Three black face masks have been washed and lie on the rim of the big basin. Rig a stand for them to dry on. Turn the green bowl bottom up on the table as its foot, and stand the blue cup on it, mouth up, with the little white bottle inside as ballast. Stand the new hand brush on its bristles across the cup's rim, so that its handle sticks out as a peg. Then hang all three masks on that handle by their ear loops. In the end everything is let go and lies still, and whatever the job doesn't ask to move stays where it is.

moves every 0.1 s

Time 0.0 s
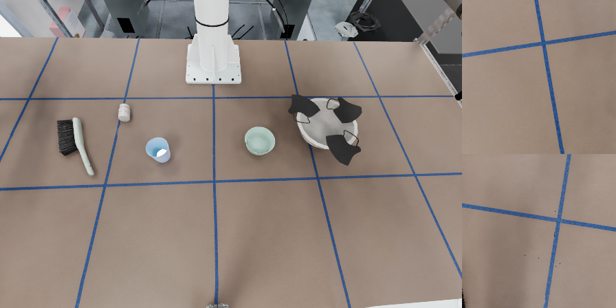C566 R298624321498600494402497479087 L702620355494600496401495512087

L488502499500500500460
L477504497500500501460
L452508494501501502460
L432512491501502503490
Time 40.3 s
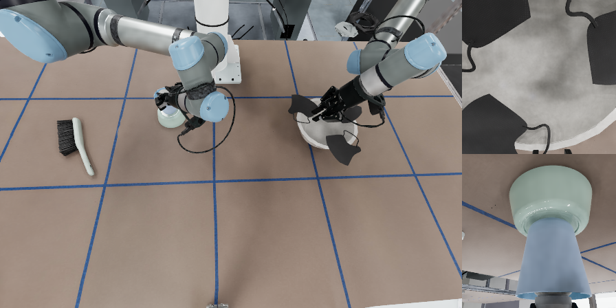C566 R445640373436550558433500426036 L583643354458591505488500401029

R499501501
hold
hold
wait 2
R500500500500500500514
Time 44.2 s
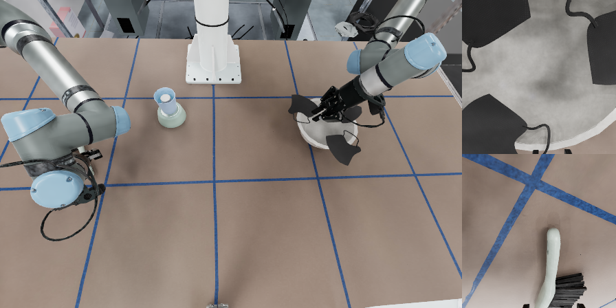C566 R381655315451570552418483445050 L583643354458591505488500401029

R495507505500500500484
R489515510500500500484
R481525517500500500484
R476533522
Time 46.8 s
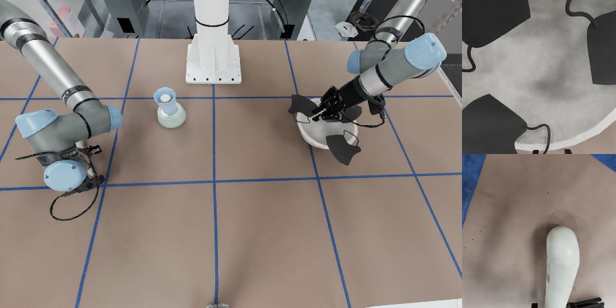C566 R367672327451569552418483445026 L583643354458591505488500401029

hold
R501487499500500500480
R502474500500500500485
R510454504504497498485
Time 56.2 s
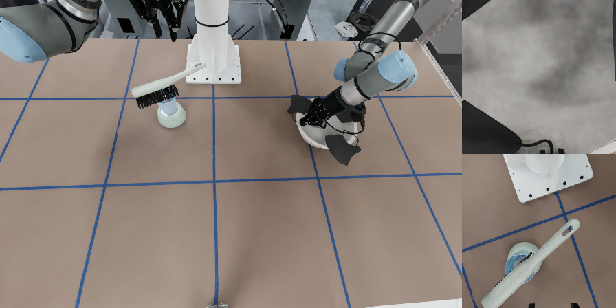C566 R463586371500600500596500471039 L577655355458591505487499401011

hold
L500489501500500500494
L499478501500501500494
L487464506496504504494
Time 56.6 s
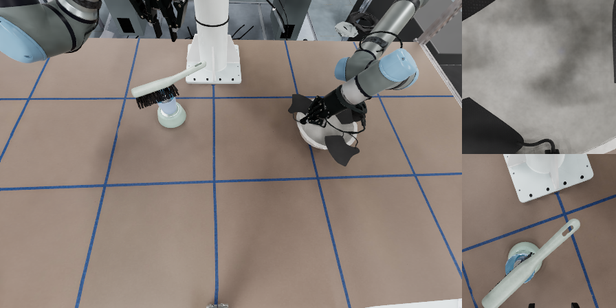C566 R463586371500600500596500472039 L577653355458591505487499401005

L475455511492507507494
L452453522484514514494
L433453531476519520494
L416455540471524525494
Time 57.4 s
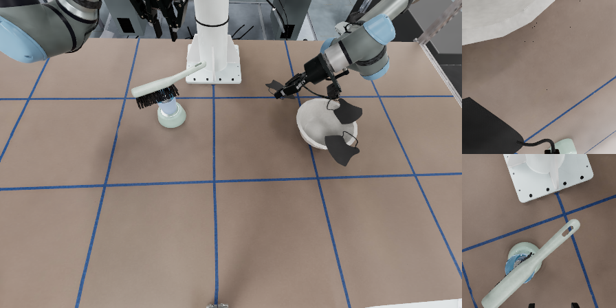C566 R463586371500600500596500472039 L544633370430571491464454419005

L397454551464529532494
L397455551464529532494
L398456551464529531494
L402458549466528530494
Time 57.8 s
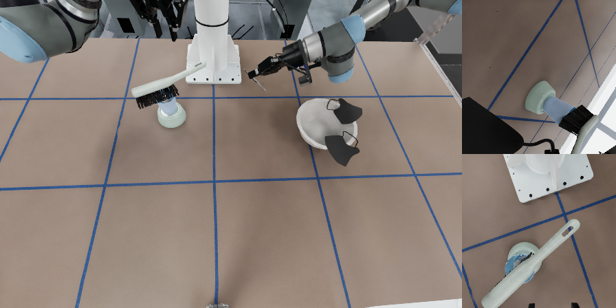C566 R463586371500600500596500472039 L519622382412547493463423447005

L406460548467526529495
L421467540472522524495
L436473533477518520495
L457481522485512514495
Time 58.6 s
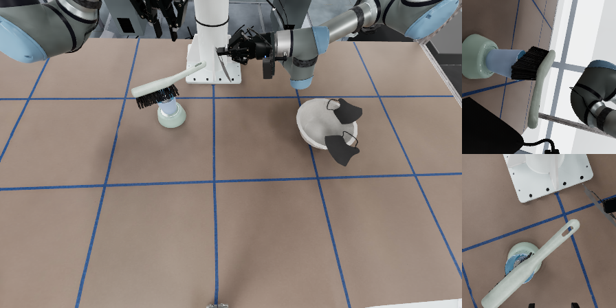C566 R464586371500600500596500472039 L495611394403522506478404481005

L498500502
hold
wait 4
L489503491501498501495
L479505484502497503495
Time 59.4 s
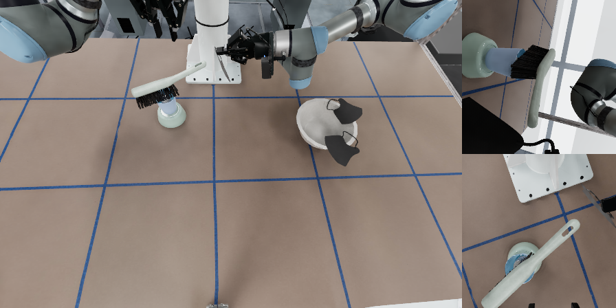C566 R463586371500600500596500472039 L493612394403522506478404481005

L466508476502497503495
L457510471502497503495
L451511468501498502495
L448512467
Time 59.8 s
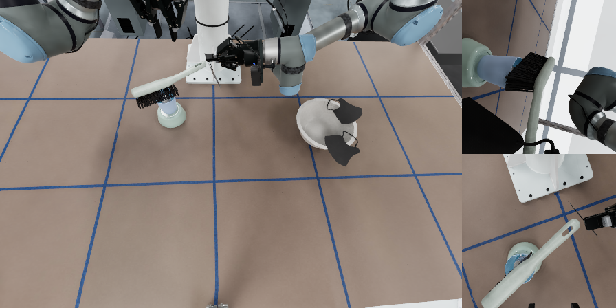C566 R463586371500600500596500472039 L484614388402519504480404479005

L453512470
L460513474
L471514480
L480515484
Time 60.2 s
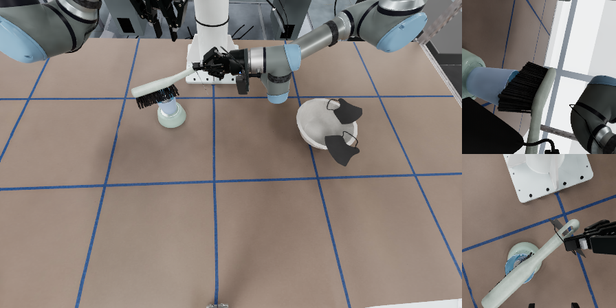C566 R463586371500600500596500472039 L474618382402519504480404479005

L489511489
L494507493
L497504496
L499501498
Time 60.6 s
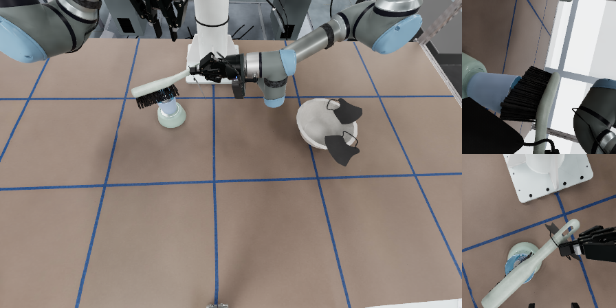C566 R463586371500600500596500472039 L472620380402519504480404479005

hold
hold
hold
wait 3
L500500500500500500514
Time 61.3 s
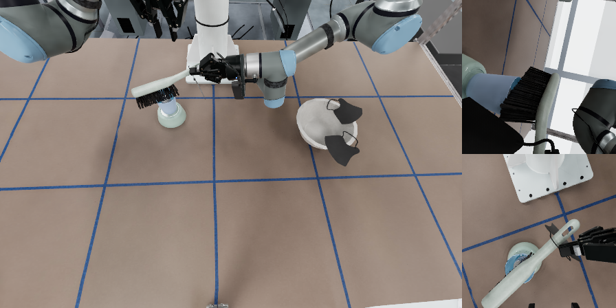C566 R463586371500600500596500472039 L472620380402519503481404479005

L500500499500500500509
L500500499500500500509
L500500499500500500509
L512498500
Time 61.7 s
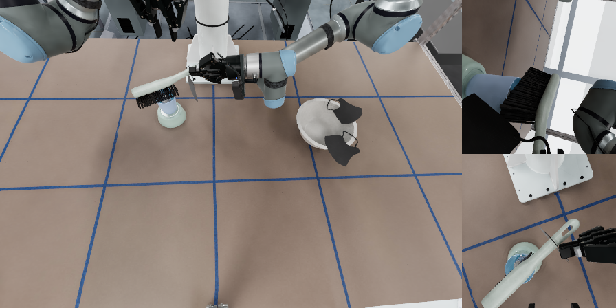C566 R463586371500600500596500472039 L472620379402519503481404479014

L523496500
L541493499
L555492499499500498500
L572497497495500488500
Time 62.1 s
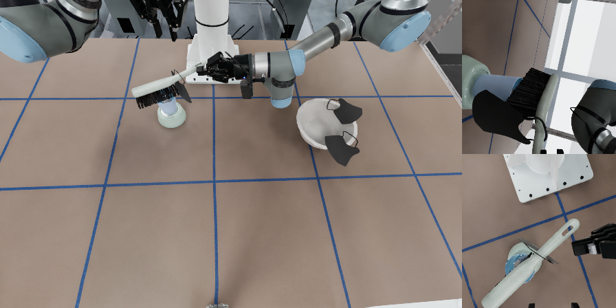C566 R463586371500600500596500472039 L480619379402519503480404479014

L585504496490500477500
L595513494485501464500
L602519493481502454500
L606523493481504448500
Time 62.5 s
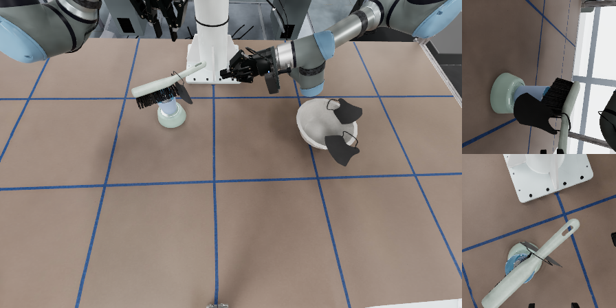C566 R463586371500600500596500472039 L501622377410544500456411490014

L609525493482506445500
L610526494486509444500
L611526494489512444500
L612526495495515445500
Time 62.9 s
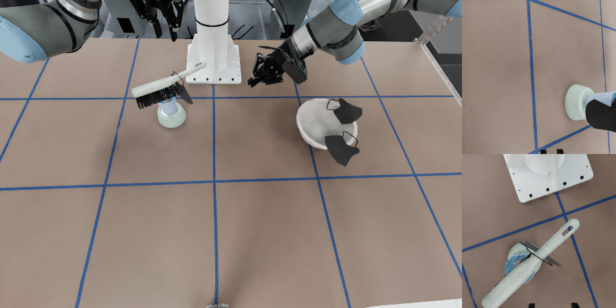C566 R463586371500600500596500472039 L526628375439579496420440504014

L613525495500516445500
L615525496508518447500
L617524496514518448500
L620524496522518451500
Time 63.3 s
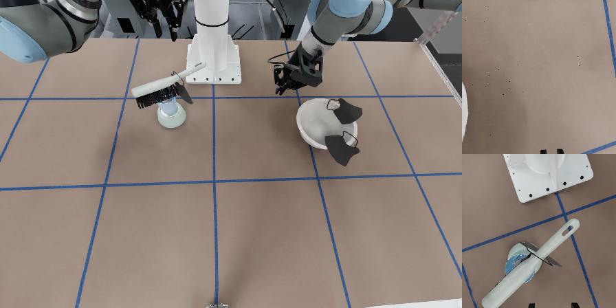C566 R463586371500600500596500472039 L554635373481598505403480516014

L623523496528518453500
L621522497534516458500
L619522497537513461500
L600517498534510469500
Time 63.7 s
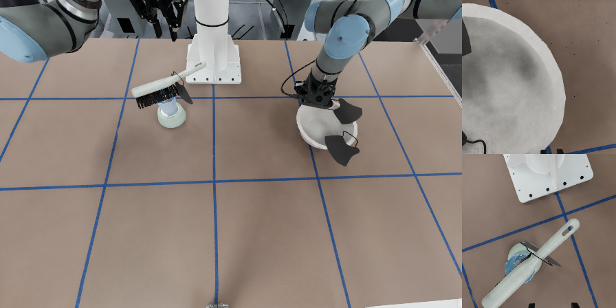C566 R463586371500600500596500472039 L583642372520594529405511529014

L582513499530507475500
L555508500521504484500
L534504500513502490500
L518502500507501495500
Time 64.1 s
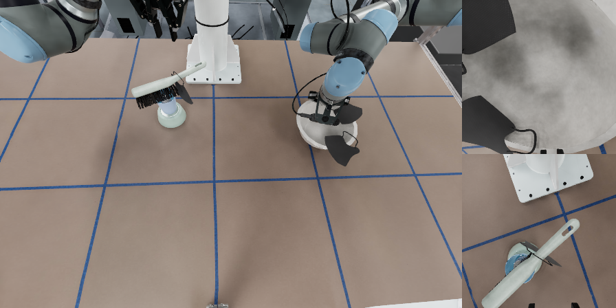C566 R463586371500600500596500472039 L598644371536582545409520536014

L509501500504501497500
L505501500
L503500500
hold
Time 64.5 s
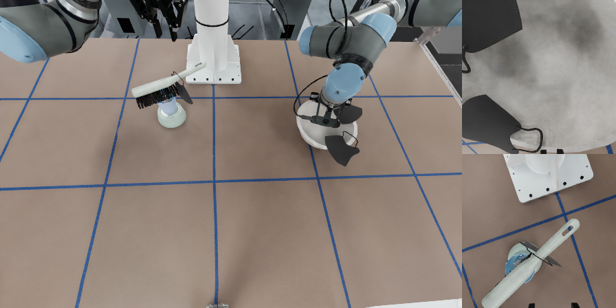C566 R463586371500600500596500472039 L600645371538580547409521537014

hold
hold
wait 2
L506507506499501501500
L514513513500503501500
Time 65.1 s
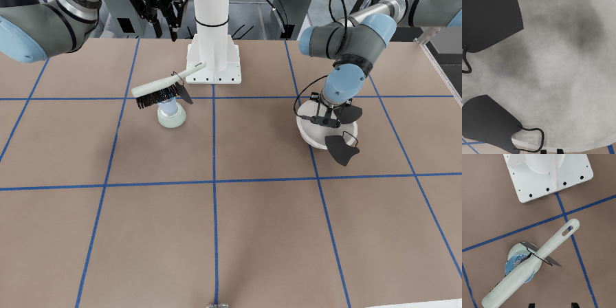C566 R463586371500600500596500472039 L601645372538580547410521537014

L519522518500504501500
L522528523500504500500
L520527521500503500500
L516525519
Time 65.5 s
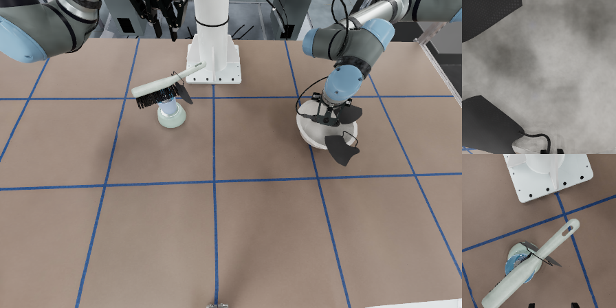C566 R463586371500600500596500472039 L605651376539580546411521540014

L511518513
L506512509
L504507505
L502504503
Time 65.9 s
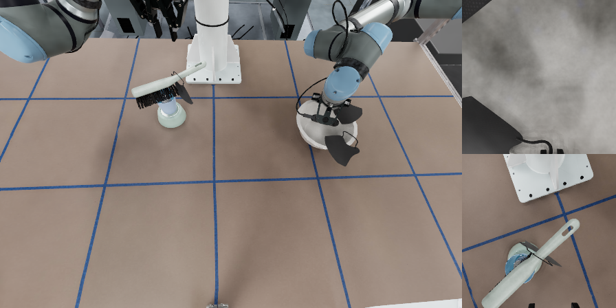C566 R463586371500600500596500472039 L607654378539580545411521540014

L502502502
L501502502
L501501502
hold
hold
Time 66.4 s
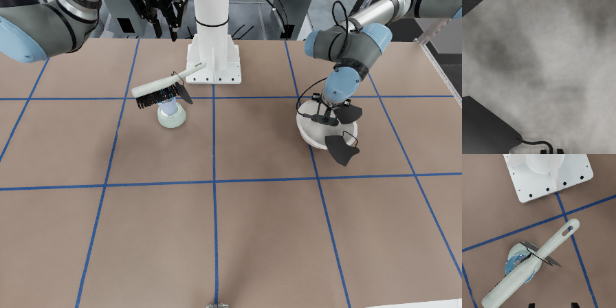C566 R463586371500600500596500472039 L608654379539580545411521541014

hold
hold
hold
L499500499500500500486
L499500499500500500486
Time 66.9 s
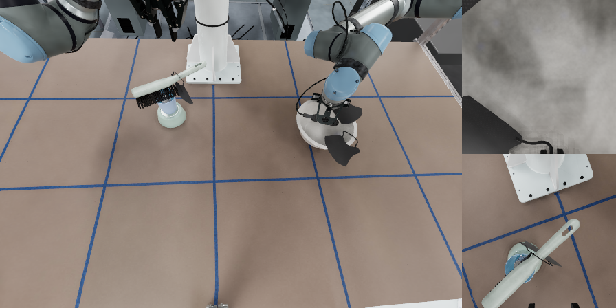C566 R463586371500600500596500472039 L608654379539580545411521541014

L499500499500500500486
hold
L499488499500500500494
L499476500500500500495
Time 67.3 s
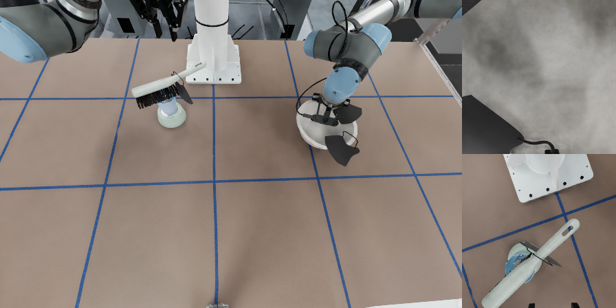C566 R463586371500600500596500472039 L608654379539580546411521540005

L487460501496498504495
L475448502492497508495
L451442506485494516495
L432439509479491523495
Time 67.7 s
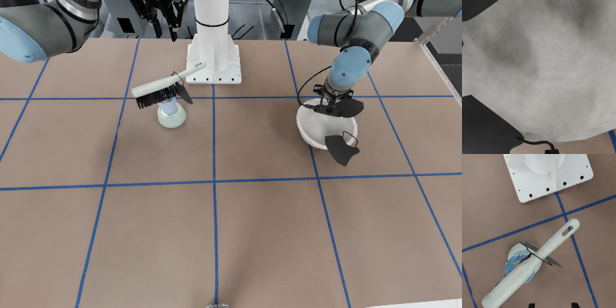C566 R463586371500600500596500472039 L602643379533585541409518537005

L415438512476488529495
L404438513474485534495
L396441515477483538495
L392444516480482541495
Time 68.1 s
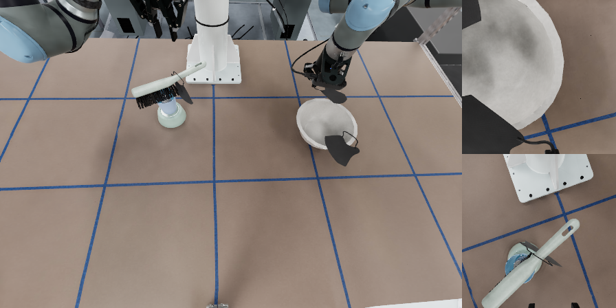C566 R463586371500600500596500472039 L580630381506597524403500524005

L391449517485482544495
L391454518490482545495
L393459519496484546495
L395463519501485547495
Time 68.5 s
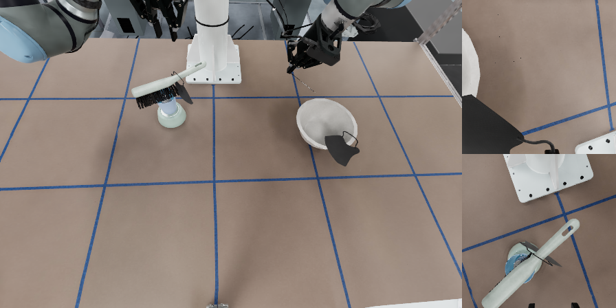C566 R463586371500600500596500472039 L553619384467594511407466512005

L397470519507487547495
L399475519511489547495
L399481519516493547495
L399486520519496546495
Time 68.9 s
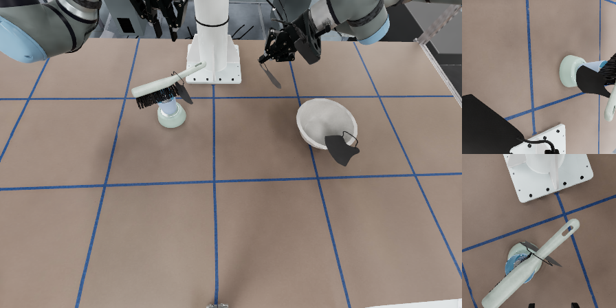C566 R463586371500600500596500472039 L527613388433573512427432500005

L401491520522499545495
L404495519523501543495
L418498517521502537495
L432500514518503531495
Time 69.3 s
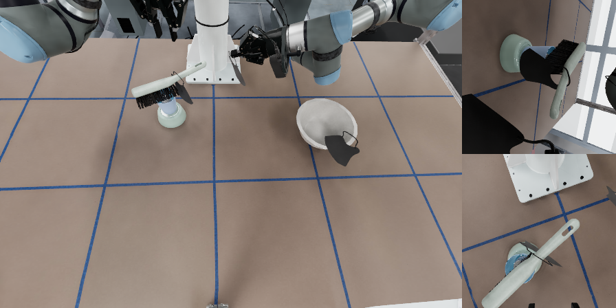C566 R463586371500600500596500472039 L504611392412542521455412486005

L454500510513502521495
L472500507508501513495
L485500504504501507495
L493500503502500504495
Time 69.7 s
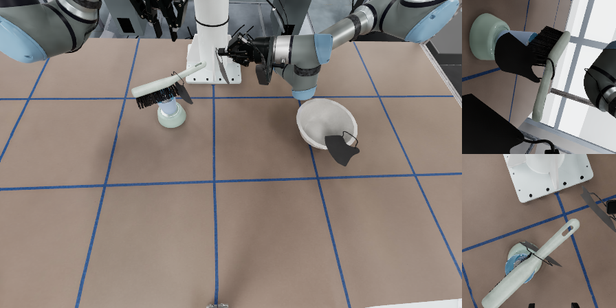C566 R463586371500600500596500472039 L496611393407528525467408479005

L497500502
hold
hold
hold
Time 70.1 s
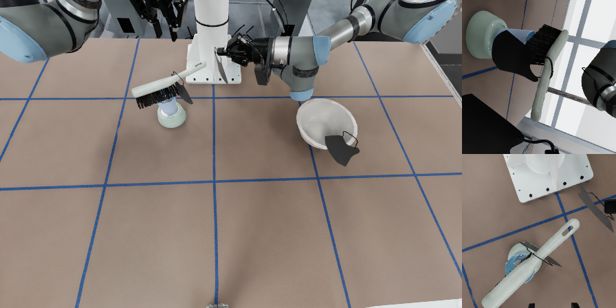C566 R463586371500600500596500472039 L495611394407525525469408478004

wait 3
L491503494
L481506489501499499495
L469509482
L460511477
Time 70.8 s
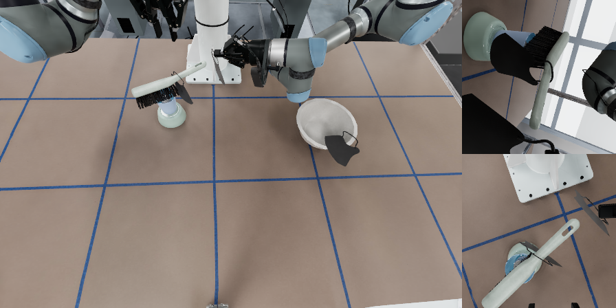C566 R463586371500600500596500472039 L491613392407526525468408477004

L456512474
L454512472
L461513475
L467513478
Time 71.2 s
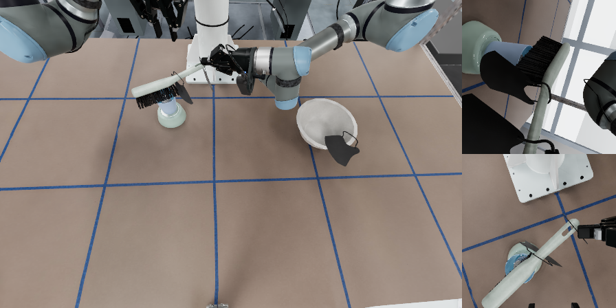C566 R463586371500600500596500472039 L482615387407526525468408477004

L477513483
L484514486
L491510491
L495507494
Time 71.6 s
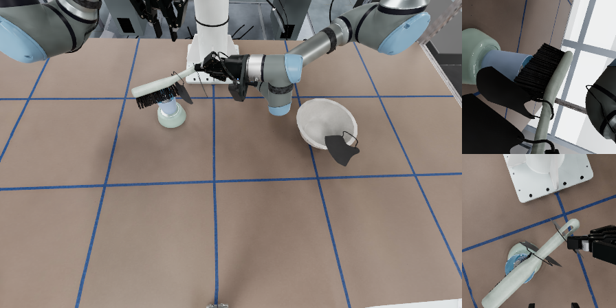C566 R463586371500600500596500472039 L476619383407526525468408477004

L497504496
L499501498
hold
hold
